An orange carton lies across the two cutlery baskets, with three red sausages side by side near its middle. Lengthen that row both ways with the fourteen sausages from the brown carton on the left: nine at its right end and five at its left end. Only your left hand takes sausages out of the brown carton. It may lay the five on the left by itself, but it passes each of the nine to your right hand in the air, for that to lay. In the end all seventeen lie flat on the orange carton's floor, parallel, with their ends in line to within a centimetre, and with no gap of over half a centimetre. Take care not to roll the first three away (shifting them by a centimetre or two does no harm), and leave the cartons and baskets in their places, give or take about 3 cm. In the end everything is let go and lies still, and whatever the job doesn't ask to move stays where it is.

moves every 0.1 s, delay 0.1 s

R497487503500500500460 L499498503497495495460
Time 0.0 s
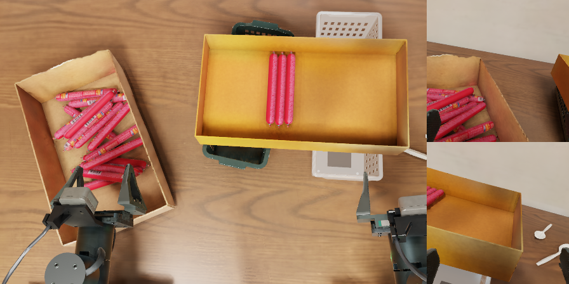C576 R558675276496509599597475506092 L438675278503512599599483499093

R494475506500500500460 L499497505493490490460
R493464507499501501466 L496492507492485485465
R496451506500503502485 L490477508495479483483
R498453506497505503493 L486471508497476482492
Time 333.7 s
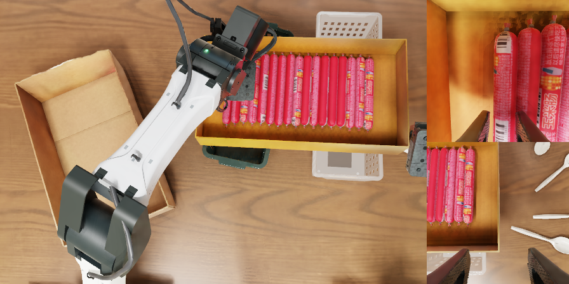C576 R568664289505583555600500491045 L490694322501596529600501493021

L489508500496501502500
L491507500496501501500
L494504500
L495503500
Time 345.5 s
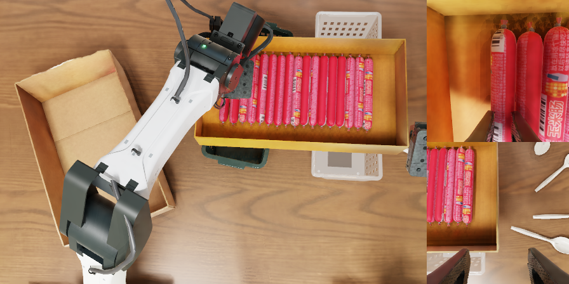C576 R568664289505583555600500491045 L489696323501596527600502490017

hold
hold
hold
hold
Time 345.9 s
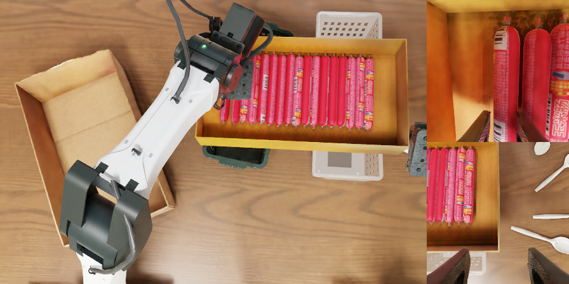C576 R568664289505583555600500491045 L489696322501596527599502490020

hold
L501499501
L501499501
L501492502502500499500
L501486502504500499500
L499468498506499497500
L497451495509499495500
L492435485512498494500
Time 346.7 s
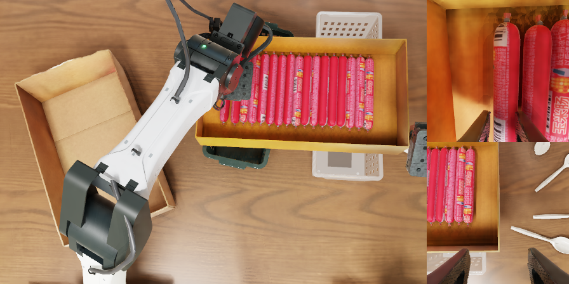C576 R568664289505583555600500491045 L489695322501597526599502490020

L488427476514497493500
L489447480510497495500
L493470489506497497500
L496491495502498499500
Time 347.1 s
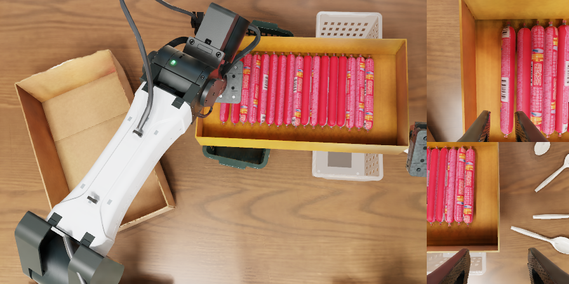C576 R568664289505583555600500491045 L486677317507593537599496490020

L496498496
L497497497
L497496497
L497495498
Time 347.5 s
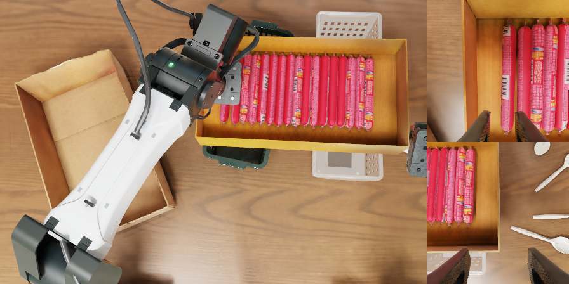C576 R568664289505583555600500491045 L486677316507593536600497491020

L498492499502498499500
L499492500503499499500
L499493500
L499497501
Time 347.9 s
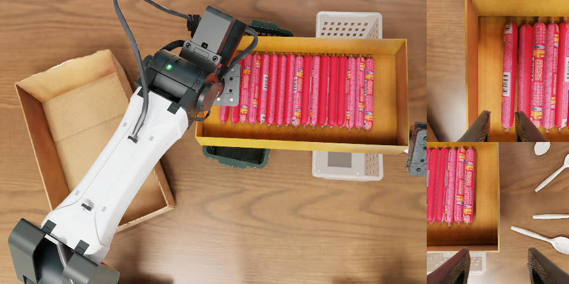C576 R568664289505583555600500491045 L485676315507593537600496492020

L500499502
hold
hold
hold
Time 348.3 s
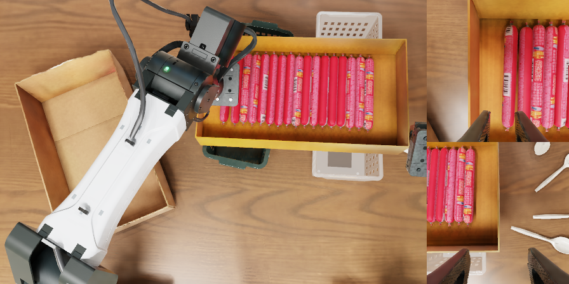C576 R568664289505583555600500491045 L485675316507592538600496492020

hold
hold
L500513510499499500480
L500524519500499500480
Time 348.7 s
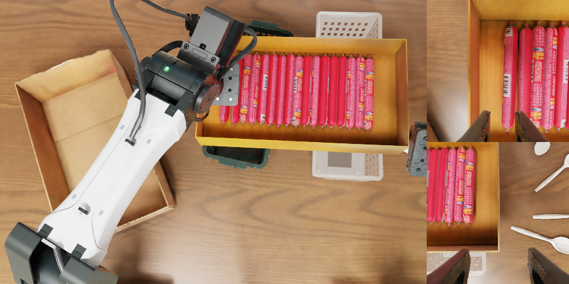C576 R568664289505583555600500491045 L485675316507592539600496492013

L501532522
L497545513493499504500
L495547505490500505500
L496542502490500505500
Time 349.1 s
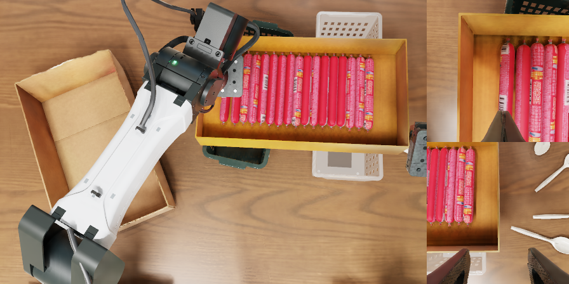C576 R568664289505583555600500491045 L487681321507591540600495493000

L497535502492500504500
L497530502493500504500
L497526502494500503500
L497522502495500503500
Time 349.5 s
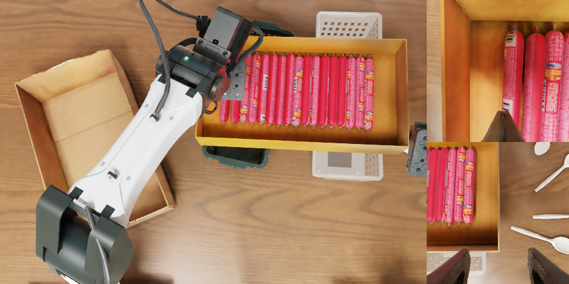C576 R568664289505583555600500491045 L487689321504594535600498493000

L497521502495500503500
L497521502495500502500
L497521502495500502500
L497521502495500502500
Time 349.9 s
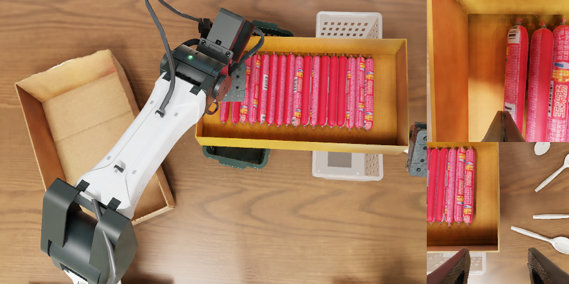C576 R568664289505583555600500491045 L487692321503595532600499493000

L497519502496500502500
L498517502496500502500
L498515502497500502500
L497514502497500502500
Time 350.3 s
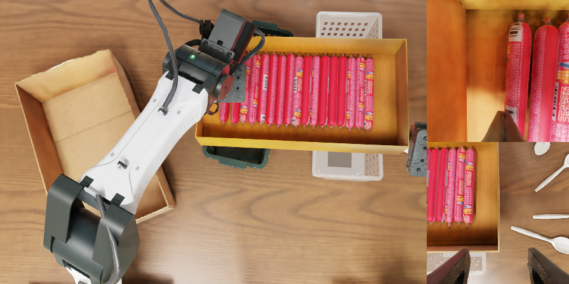C576 R568664289505583555600500491045 L487693321502595531600500493000

L497513502497500501500
L498513502497500501500
L498510502
L499505502
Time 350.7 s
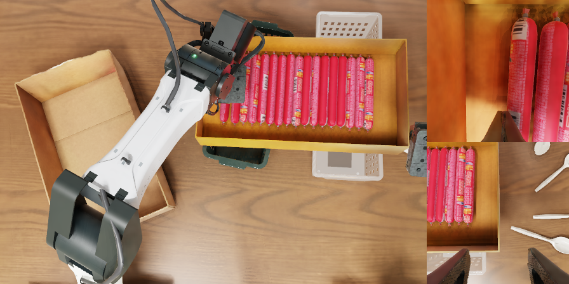C576 R568664289505583555600500491045 L486696321501596529600501494000

L500500502
L501498502
L501497502
L502497501
L502497501
L502497501
L502498501
L502499501
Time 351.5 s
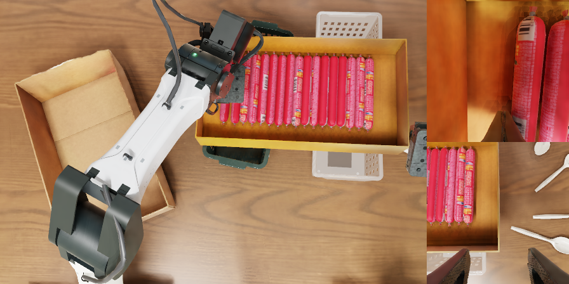C576 R568664289505583555600500491045 L486697321501596529600501494000

L501499500
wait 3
L502500500500500500514
L503500500500500500509
L503500499500500500505
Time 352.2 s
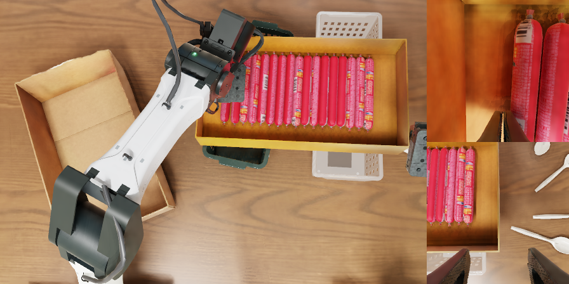C576 R568664289505583555600500491045 L486696322501596529600500494008

L502502498
L502502498
L502502498
L502502498
L502502498
L501502499
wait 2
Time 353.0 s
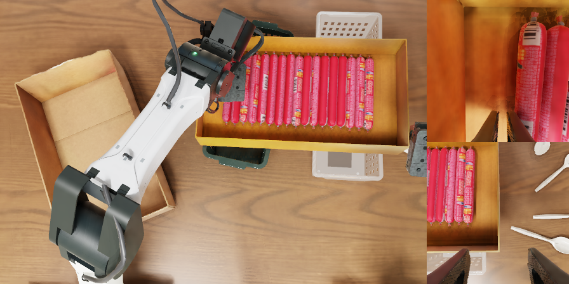C576 R568664289505583555600500491045 L486697322501596529600500494009

hold
hold
L500500499500500500492
L500500499500500500492
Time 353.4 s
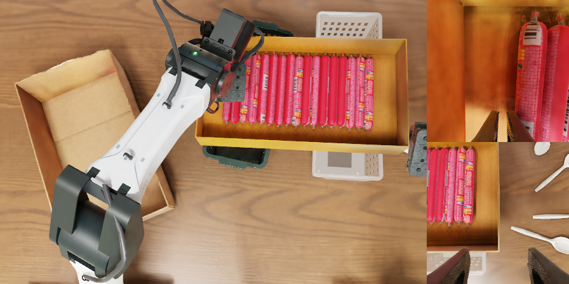C576 R568664289505583555600500491045 L486697322501596529600501494004

hold
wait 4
L499493499
L497485500502500499500
L498471501506500497500
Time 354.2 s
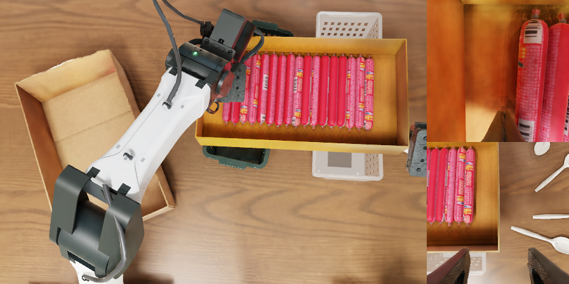C576 R568664289505583555600500491045 L486697321501596528600501494000

L499456503510500495500
L498436502510500496500
L497422502508500497500
L489423496510500497500
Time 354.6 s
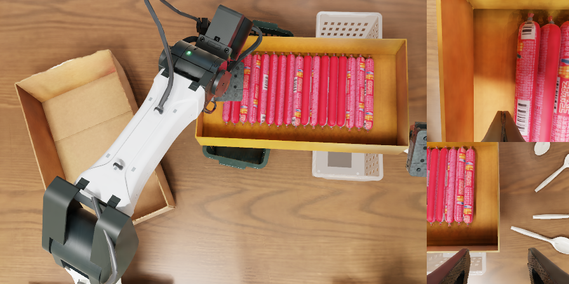C576 R568664289505583555600500491045 L485688320502596530600500494000

L480429490513500497500
L469449478512501499500
L460468472509500501500
L458485473507500502500
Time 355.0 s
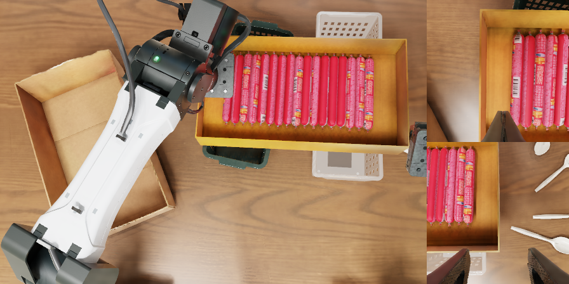C576 R568664289505583555600500491045 L482669316506592539600496493000

L459493474506500503500
L460493472506501503500
L461491473507501503500
L461490473508501502500
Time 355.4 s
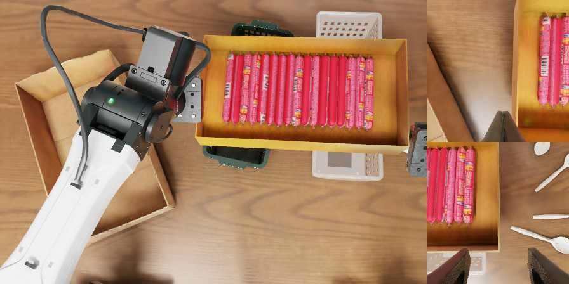C576 R568664289505583555600500491045 L470668307505590544600497494000

L462492473507501502500
L465494473506501502500
L476495481504502502500
L480496484504502501500
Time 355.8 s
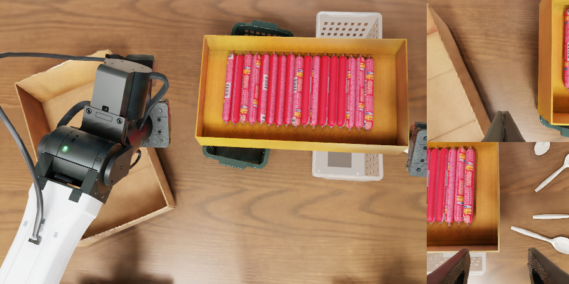C576 R568664289505583555600500491045 L459665300504586550600499495000

L482498485503502501500
L482499485503502501500
L485497487503502501500
L487498489503502500500
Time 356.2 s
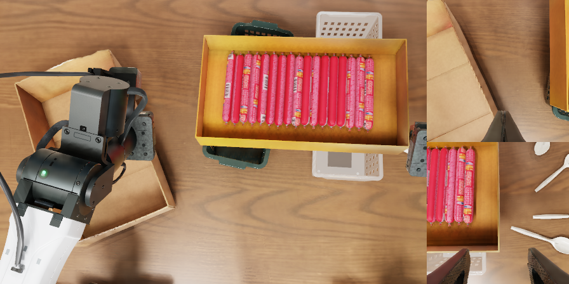C576 R568664289505583555600500491045 L453665296503585552600500495000

L489499490502502500500
L490499491
L490499491502502500500
L490500490
